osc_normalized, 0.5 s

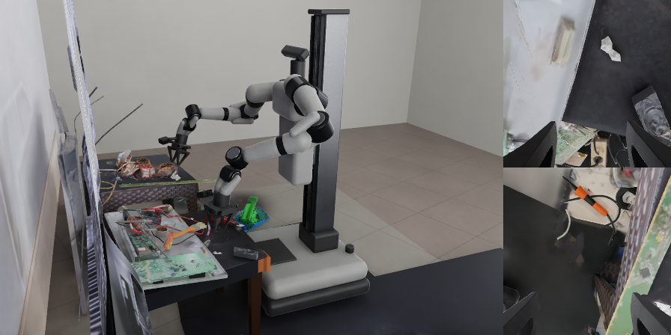R 463 -391 138, 32 10 -94, 33 -95 1, 57. L 456 293 123, 11 -6 -99, -91 -41 -7, 44. Base. Camera 833 1616 840, -33 -88 -34, -94 35 0

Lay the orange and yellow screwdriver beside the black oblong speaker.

[0.000, 0.000, 0.000, 0.000, 0.000, 0.000, -0.27, 0.495, -0.099, 0.134, 0.055, -0.243, -0.748, -0.02, 0.000, 0.000, 0.000]
